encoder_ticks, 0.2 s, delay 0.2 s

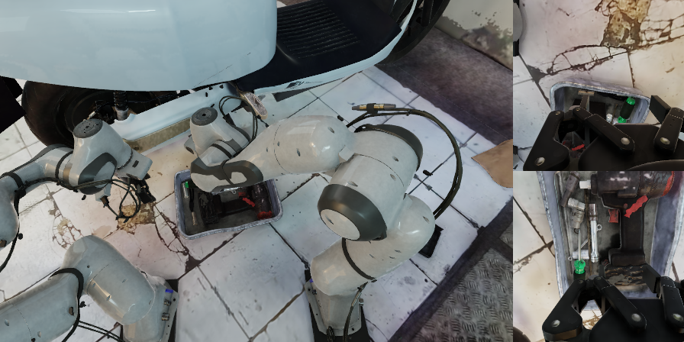R joints 18 0 29 -136 0 135 -51, 338 57 175, -1 0 -100, -99 -12 1, 60. L joints -42 -51 50 -166 35 124 45, 314 286 193, 1 -14 -99, 95 31 -3, 89. Camera -180 -39 1113, 51 -3 -86, -7 -100 0
2256,2043,2377,501,2051,3588,1467,60,1566,1470,2613,165,2446,3454,2559,89

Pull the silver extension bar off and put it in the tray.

done
